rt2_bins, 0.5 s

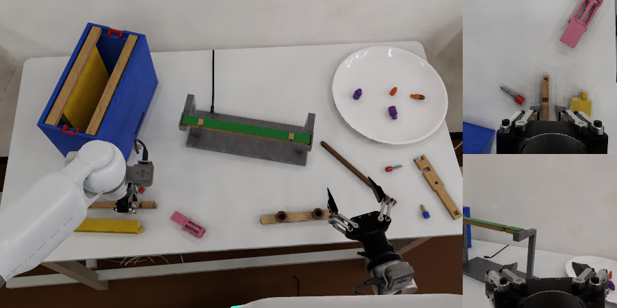R 426 -230 193, 96 21 -19, 23 -97 9, 90. L 441 261 14, -1 -1 -100, -100 1 1, 26. Camera 108 26 1081, 40 -1 -91, -2 -100 0

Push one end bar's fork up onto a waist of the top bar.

0 128 128 128 128 128 128 0 128 128 128 128 128 128 255
